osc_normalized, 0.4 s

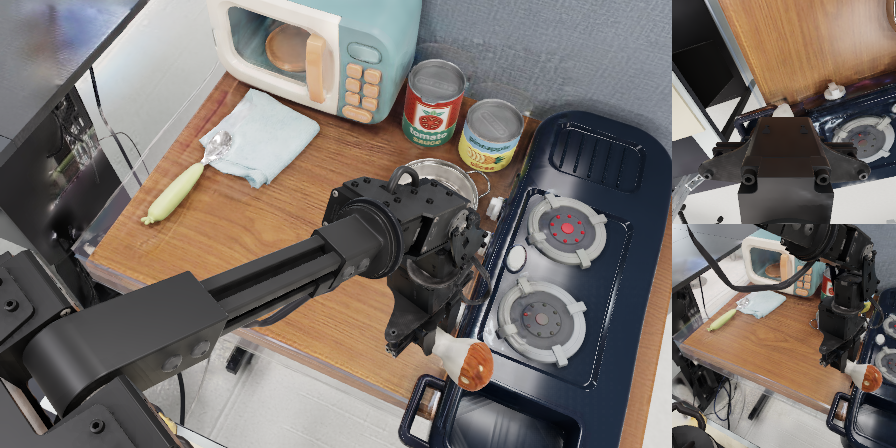R 231 -119 107, -7 -14 -99, 95 -30 -2, 15. Camera 17 -136 615, 46 23 -86, 45 -89 0

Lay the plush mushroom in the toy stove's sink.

[-0.124, -0.275, -0.001, 0.003, -0.004, 0.246, 1.00]
